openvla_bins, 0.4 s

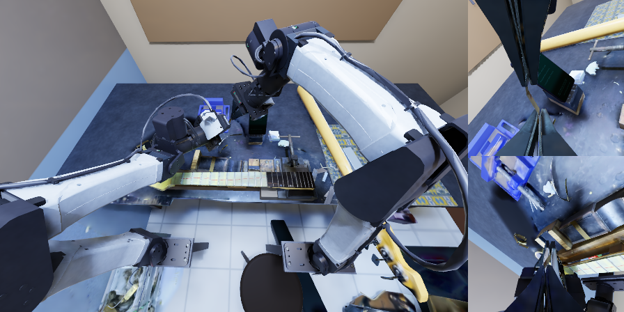R 3 -124 460, -52 30 80, 50 87 0, 3. L -25 -102 495, 75 -42 51, 49 87 0, 4. Camera 570, -2 -50 -87

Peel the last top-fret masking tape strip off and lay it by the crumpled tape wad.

128 128 128 128 128 128 0 128 128 128 129 128 128 1
